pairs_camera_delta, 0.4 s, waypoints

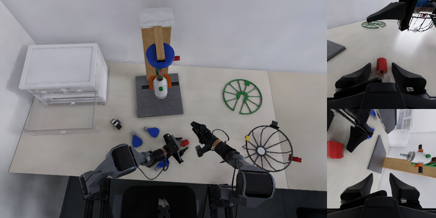R 151 88 995, -62 -52 59, -25 -58 -77, 43. L 102 186 1074, 75 -22 62, 50 80 -32, 54. Camera 1088, 2 -37 -93

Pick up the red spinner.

R: position x=+0 y=+0 z=+0 rotation rx=+0.3 ry=+0.1 rz=-0.1 grip=-1 | L: position x=-1 y=+2 z=+2 rotation rx=-0.1 ry=-0.3 rz=+1.2 grip=-4
